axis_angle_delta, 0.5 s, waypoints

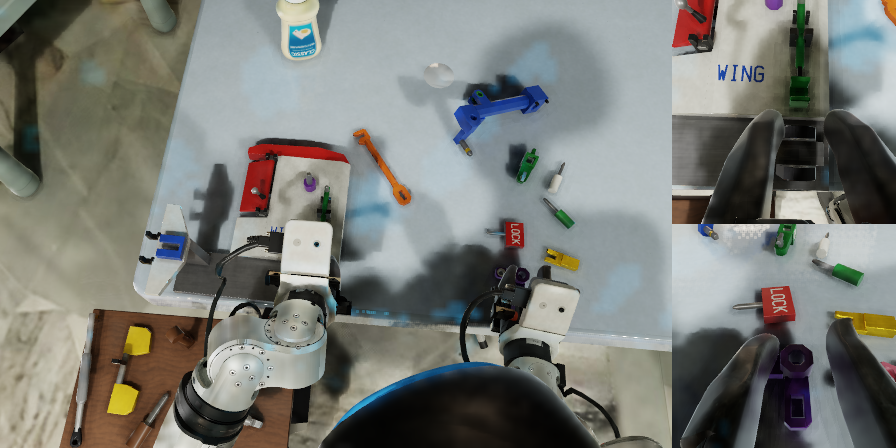R 194 -244 24, 78 -48 -39, -52 -85 0, 36. L 284 1 67, 61 -30 -73, -41 -91 2, 22. Camera 111 33 661, 33 -11 -94, -32 -95 0

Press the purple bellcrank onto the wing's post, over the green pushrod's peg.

right position: 0.1 -0.2 -0.3; rotation: 0.05 0.93 0.35 0.6; gripper: 3.6
left position: 0.0 0.0 0.0; gripper: 2.1
